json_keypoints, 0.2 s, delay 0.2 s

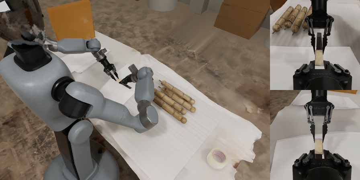R 479 50 108, -3 74 -67, 100 4 0, 26. L 478 90 112, 2 -71 -71, -100 -4 1, 26. Camera -172 -649 1077, 50 43 -75, 65 -76 -1
{"right": {"points": [482.4, -38.3, 188.4, 456.3, 49.5, 107.6, 502.0, 51.3, 107.8]}, "left": {"points": [475.1, 174.9, 196.7, 454.8, 89.3, 111.9, 501.0, 91.2, 111.5]}}

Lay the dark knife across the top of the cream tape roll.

{"right": {"points": [480.6, -37.9, 188.3, 467.4, 50.4, 107.5, 487.3, 51.2, 107.6]}, "left": {"points": [475.2, 174.9, 197.0, 447.9, 89.0, 112.3, 508.2, 91.3, 111.9]}}
